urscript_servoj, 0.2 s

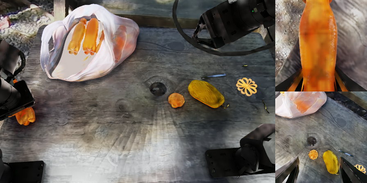R joints 27 62 72 -67 -2 -2, 228 -186 267, 48 28 -83, 50 -87 0, 65. L joints -11 67 27 -38 -10 -39, 193 303 26, 22 13 -97, 49 -87 0, 44. Camera -83 -1 550, 51 -7 -86, -7 -100 3
servoj([0.4712, 1.0749, 1.2588, -1.1609, -0.0341, -0.0387]) # right
rq_move(85) # right
servoj([-0.1833, 1.1741, 0.4682, -0.6649, -0.1666, -0.6770]) # left
rq_move(141) # left

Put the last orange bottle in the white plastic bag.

rq_move(83) # right
servoj([-0.2102, 1.1456, 0.4663, -0.6880, -0.1837, -0.6593]) # left
rq_move(179) # left
